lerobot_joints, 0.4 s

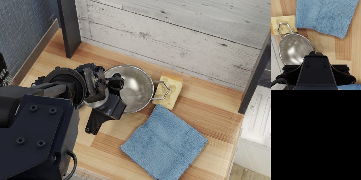R joints 15 6 43 -21 21 128, 291 54 27, 39 -5 -92, -91 10 -39, 5. Camera -9 -116 593, 51 22 -83, 39 -92 0
{"j1.pos": 14.5, "j2.pos": 6.2, "j3.pos": 42.8, "j4.pos": -20.8, "j5.pos": 21.2, "j6.pos": 128.1, "grip.pos": 9}

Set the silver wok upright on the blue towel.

{"j1.pos": 14.7, "j2.pos": 3.0, "j3.pos": 41.5, "j4.pos": -18.3, "j5.pos": 25.8, "j6.pos": 126.2, "grip.pos": 0}
